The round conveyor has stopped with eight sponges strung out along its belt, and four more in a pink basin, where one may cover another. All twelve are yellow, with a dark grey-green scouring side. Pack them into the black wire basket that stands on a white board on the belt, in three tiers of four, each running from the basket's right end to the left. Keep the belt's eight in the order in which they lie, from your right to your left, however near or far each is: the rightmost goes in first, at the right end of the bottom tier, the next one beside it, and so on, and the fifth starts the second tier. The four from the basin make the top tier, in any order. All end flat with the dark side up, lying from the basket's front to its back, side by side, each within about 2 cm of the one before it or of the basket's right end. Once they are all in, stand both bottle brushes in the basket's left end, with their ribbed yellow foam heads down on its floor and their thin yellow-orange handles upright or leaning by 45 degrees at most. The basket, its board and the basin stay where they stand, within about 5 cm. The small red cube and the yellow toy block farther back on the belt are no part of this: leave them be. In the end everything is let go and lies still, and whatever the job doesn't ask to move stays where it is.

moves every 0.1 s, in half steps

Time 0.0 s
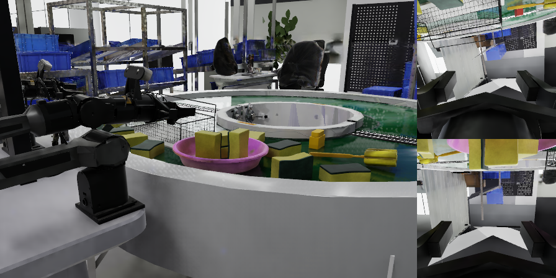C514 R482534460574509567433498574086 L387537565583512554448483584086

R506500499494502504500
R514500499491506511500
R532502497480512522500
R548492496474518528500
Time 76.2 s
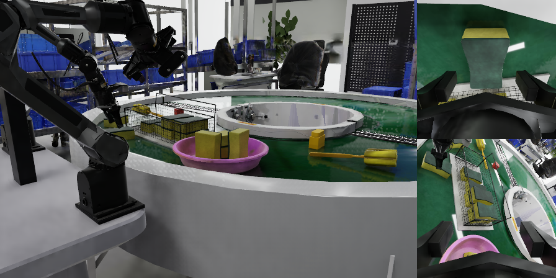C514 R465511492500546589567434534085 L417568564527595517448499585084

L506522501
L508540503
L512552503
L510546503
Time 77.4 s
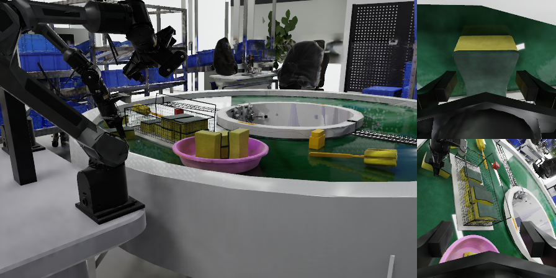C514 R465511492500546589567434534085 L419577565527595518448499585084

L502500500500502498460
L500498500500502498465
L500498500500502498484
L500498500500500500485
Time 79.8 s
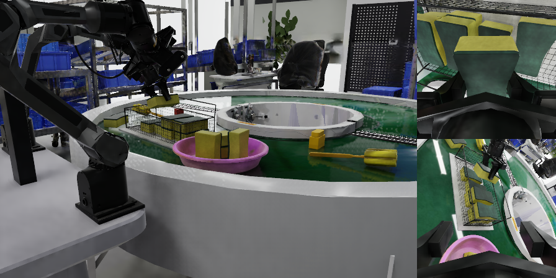C514 R465511492500546589567434534085 L458550582544590497437534570051

L510468495499500490490
L510468495499500490490
L508470497501500492490
L506476499501500494490
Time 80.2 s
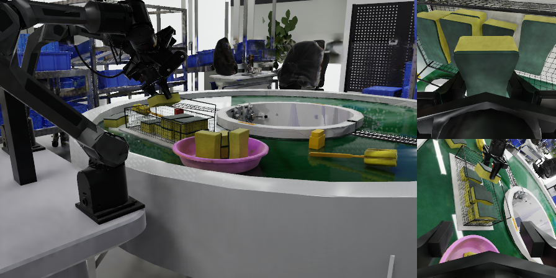C514 R465511492500546589567434534085 L459548581546589496438535570051

L504482500
L502492500
hold
hold
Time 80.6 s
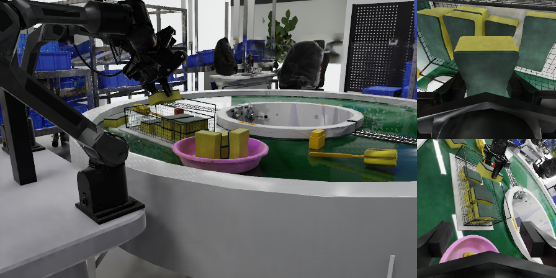C514 R465511492500546589567434534085 L460546581547588496438536570051

hold
L500522500
L500542500
L500574502
L500600502
L500592502502500500505
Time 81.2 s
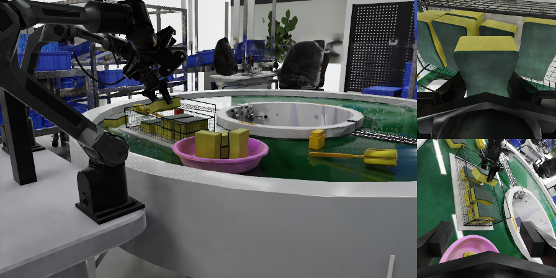C514 R465511492500546589567434534085 L460553581548587496439537570051

L500574502
L500544502
L500526502
L498520500
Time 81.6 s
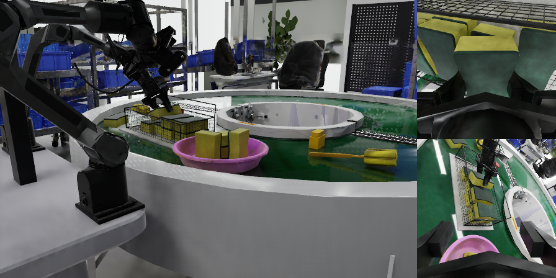C514 R465511492500546589567434534085 L460560581549587497439537570051

L496518498
L496520498498500504518
L496520498498500504518
L496516498498500504511
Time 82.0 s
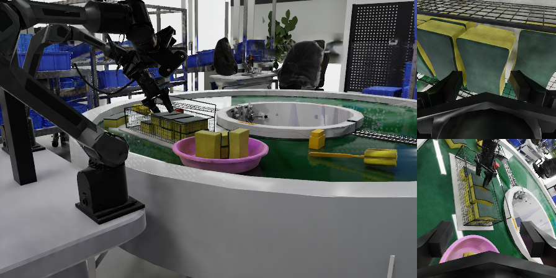C514 R465511492500546589567434534085 L460562581549587497439537570068

L498510498
L498504500
hold
L500492500
L500482500
L500450498
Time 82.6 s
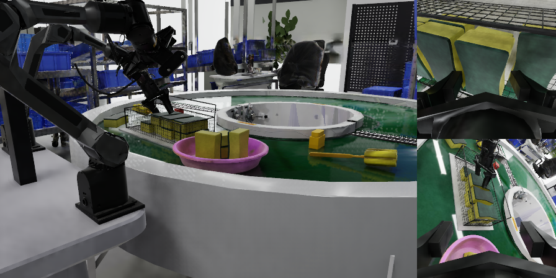C514 R465511492500546589567434534085 L460562581548588496438536570068

L498418498
L478418520504494502500
L455432542506486505500
L422462575509474511505
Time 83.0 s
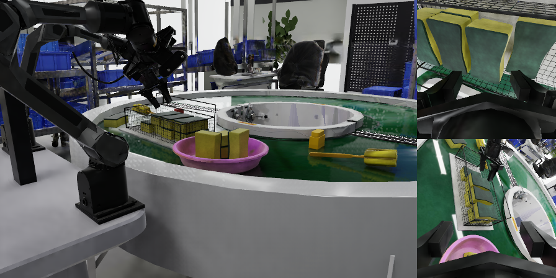C514 R465511492500546589567434534085 L458553583547588498437535569068

L396484603511464515505
L377496617515458517500
L368506620516456519500
L368514620518458521500
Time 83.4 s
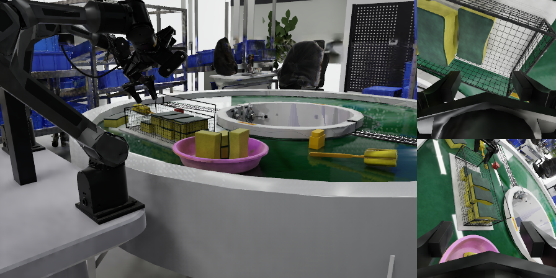C514 R465511492500546589567434534085 L437552603536592515419523553072

L368518620518460521500
L367530616516462523500
L367540610514464525500
L378554595510468525500
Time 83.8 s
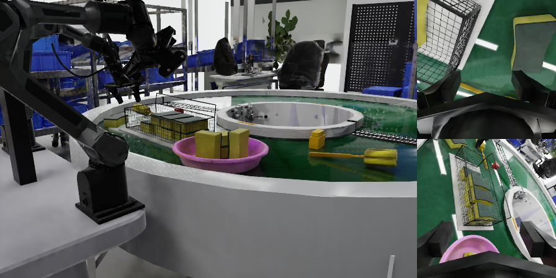C514 R465511492500546589567434534085 L416556620521594528407511535072

L387568584508474527500
L421566557504482522500
L449558538503490516500
L474534520503498510500
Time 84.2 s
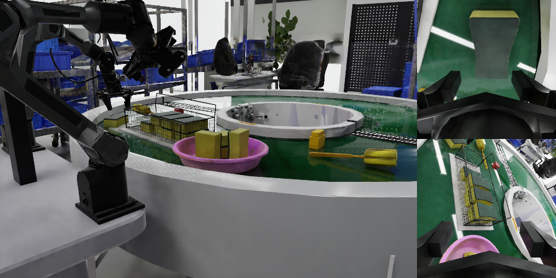C514 R465511492500546589567434534085 L404566629510595530403502525072

L485518513503500508500
L489508507502502506500
L491506507502502506500
L491504507502502506500
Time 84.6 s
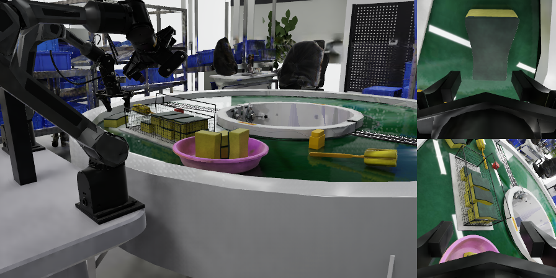C514 R465511492500546589567434534085 L404567629510595531403502525072

L490504505503502508500
L490504505502500506500
L494504502
hold
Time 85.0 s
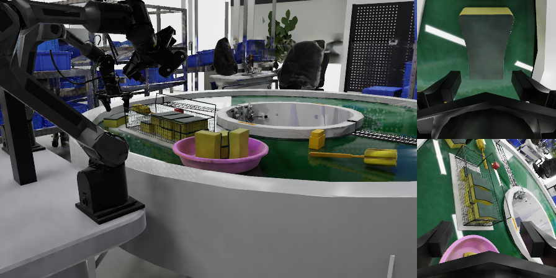C514 R465511492500546589567434534085 L403567630508594532403499525072

hold
hold
hold
hold
L502510500
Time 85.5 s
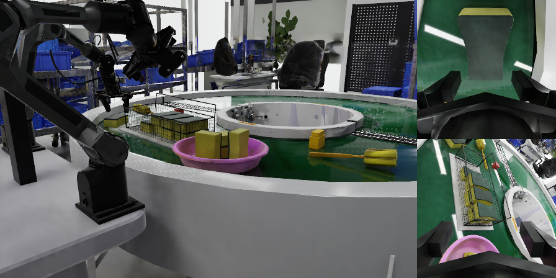C514 R465511492500546589567434534085 L403567630507594532403499525072

L502522504498502500500
L505540508
L507552509
L505544510
